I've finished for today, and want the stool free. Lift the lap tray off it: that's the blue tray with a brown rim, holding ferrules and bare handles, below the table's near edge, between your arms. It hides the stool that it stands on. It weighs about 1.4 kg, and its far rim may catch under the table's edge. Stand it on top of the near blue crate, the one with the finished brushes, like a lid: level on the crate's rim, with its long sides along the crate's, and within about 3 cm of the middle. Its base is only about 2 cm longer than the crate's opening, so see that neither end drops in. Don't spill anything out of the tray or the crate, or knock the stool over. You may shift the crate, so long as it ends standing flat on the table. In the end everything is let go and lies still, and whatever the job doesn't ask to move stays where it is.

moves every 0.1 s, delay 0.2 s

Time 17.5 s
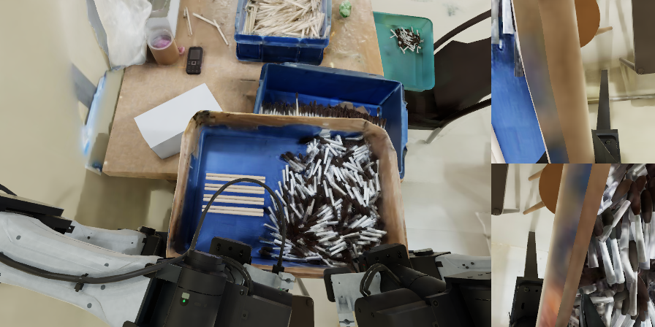C571 R550626251483597517479480596011 L493625247510598519481520404014

R500484553510504509490 L517482556510500491490
R501482552510504509490 L521480555510500491490
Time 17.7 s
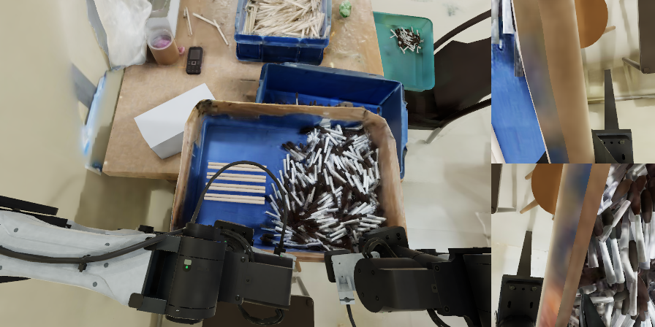C571 R551626258483597516479480596011 L494625254510598518481520404014

R503482552511504510490 L526479555510500491490
R501481541511504510490 L524478544510500491490
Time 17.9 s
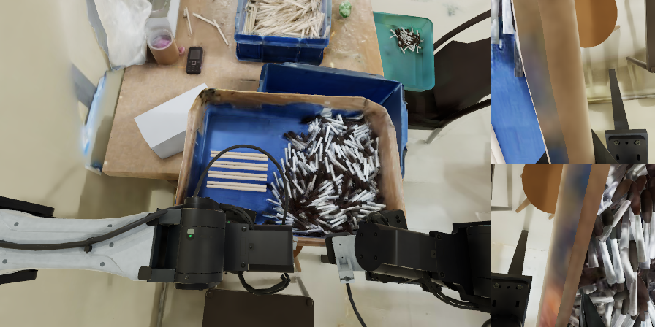C571 R551626264483597516480480596011 L494625261510598518480520404014

R501481542512504510490 L525478545511500490490
R501480546513504510490 L526477549511500490490
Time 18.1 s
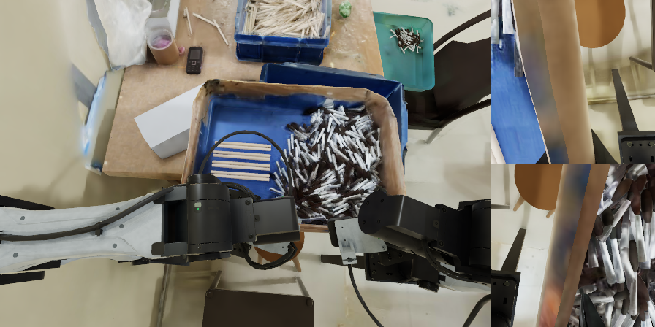C571 R554626270484597516481481596011 L497625267510598518479519404014

R502479552513505510490 L528476556512500490490
R504479556515505509490 L531474559513501490490
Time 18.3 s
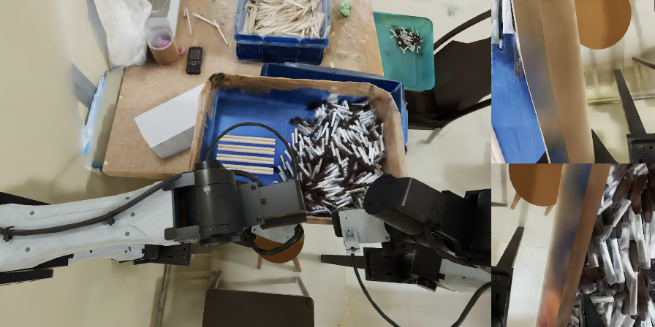C571 R556626273484597516481481596011 L499625271510598517479519404014

R505480557515505509490 L533474559513501489490
R505481558515504508490 L533474559514500489490
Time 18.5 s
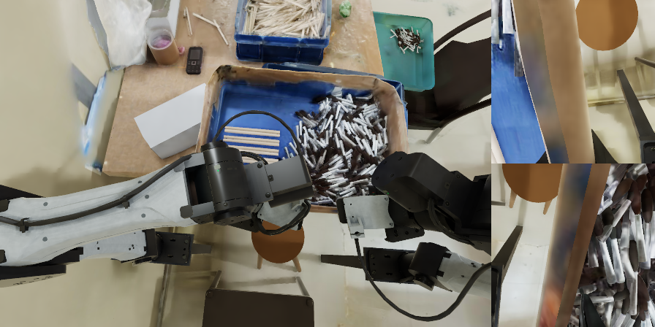C571 R558626278484597516483482597011 L501625277510598516477518404014

R507479559516504508490 L536474559514501488490
R509477559517504508490 L538473560515501488490
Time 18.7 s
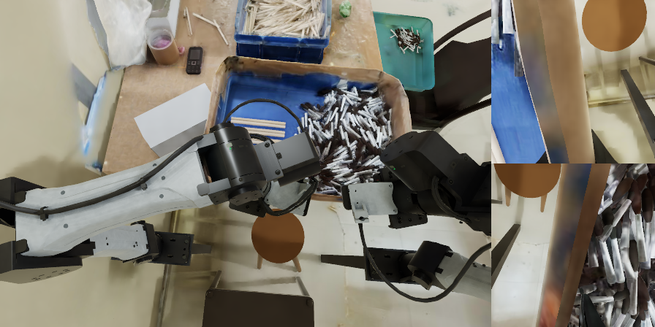C571 R561627284484598515484482597011 L504626283509598516476518405014

R510475558519504509490 L539471559515501487490
R503473549519503509490 L533469548516500487490
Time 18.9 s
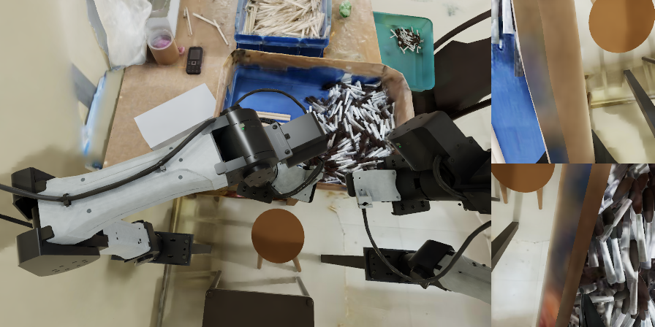C571 R565628289485598515485483597011 L507627289509598515475517405014

R502472547520503509490 L530469544516500487490
R500471545520503509490 L528469541515500487490
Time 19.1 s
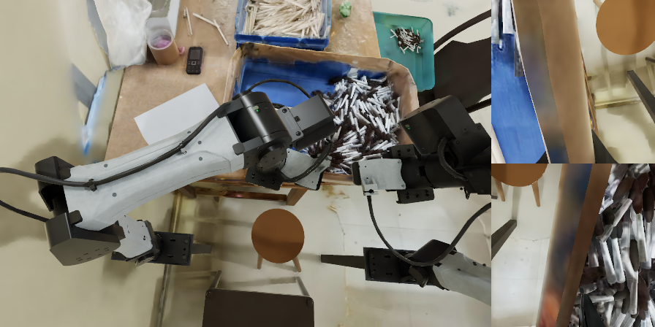C571 R568629293486598515487483598011 L511627294509598515473517405014

R501471546520503509490 L528468543515500487490
R500470546520503509490 L527468542515500487490
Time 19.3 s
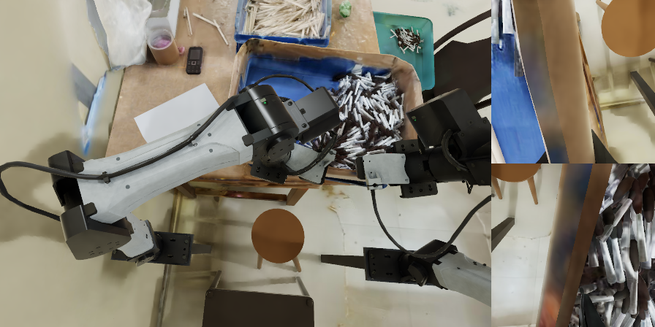C571 R571629296486598515488483598011 L513628297509598515473517405014

R496469542521502509490 L524467537516499487490
R495468541521502509490 L522466534515499488490
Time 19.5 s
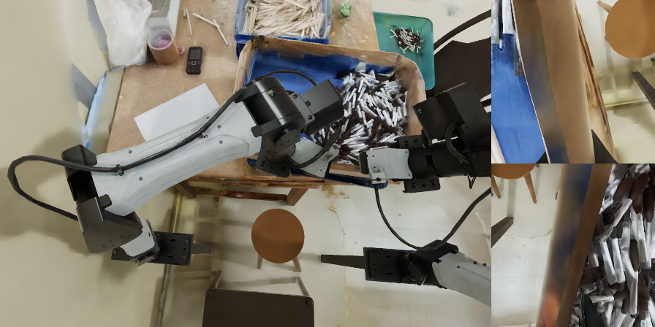C571 R573630298486598515489483598011 L515628300509598515471517406014

R494467539521502509490 L520466532515499488490
R495467540521502508490 L521466533515499488490
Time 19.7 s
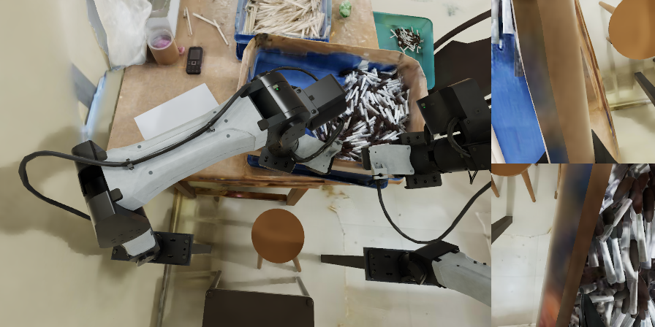C571 R574631300486598515489483598011 L517629302510598514471517406014

R495467541521502508490 L521467533515499487490
R495467541521501508490 L521467533515499487490
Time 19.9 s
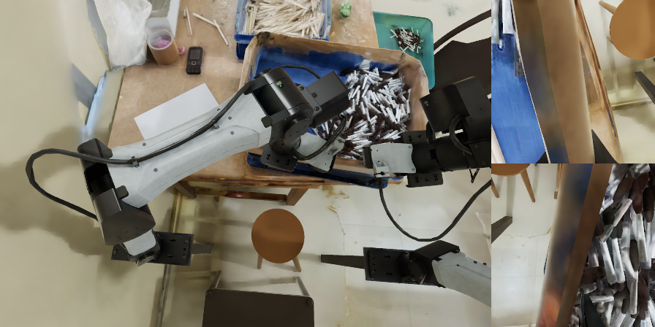C571 R575631300486598515490484598011 L518629303509599514470516406014

R496466541522501508490 L521467533516499487490
R494465539522502508490 L519466531516499487490
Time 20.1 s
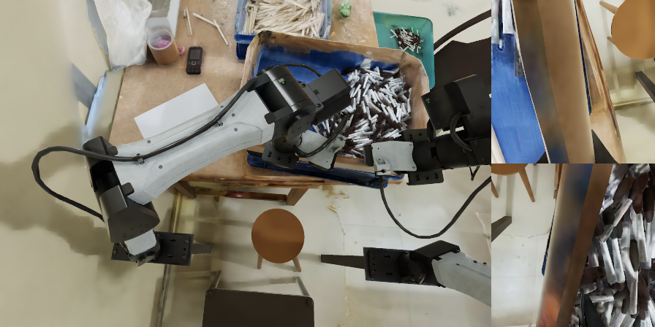C571 R576631301486598515490484598011 L518629304509599514470516406014

R492464537522502508490 L517465529516499487490
R491464535522502508490 L516464528516499487490
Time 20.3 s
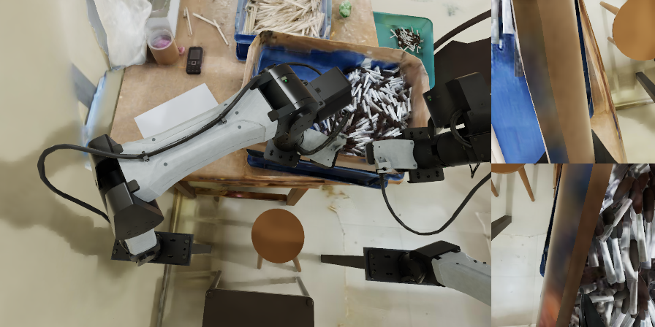C571 R577632302486598515490484598011 L519630305509599514470516406014

R490464535522502508490 L516465527516499487490
R490464535522502508490 L516465527516499487490
